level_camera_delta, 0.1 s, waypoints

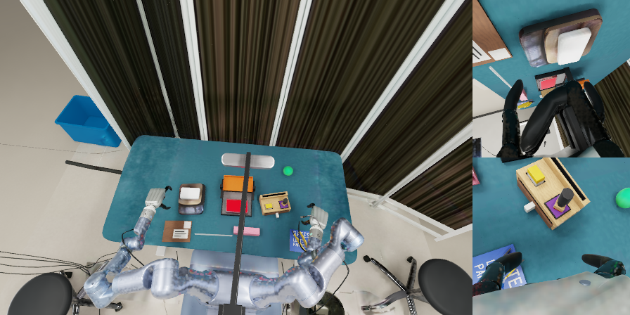R 378 1197 424, -39 81 44, 47 -24 85, 74, tips -14 81 135, -24 142 147, -25 78 85, -39 80 71, -56 81 63. L -335 1200 506, 70 69 18, 2 -27 96, 86, tips 39 75 137, 52 151 141, 40 78 77, 54 79 64, 69 81 54. Camera 1346, 1 84 54, 100 -2 0

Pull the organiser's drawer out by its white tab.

R443539518486531517476t501505495i500491500 L459463452518503511507t500501500i500499500
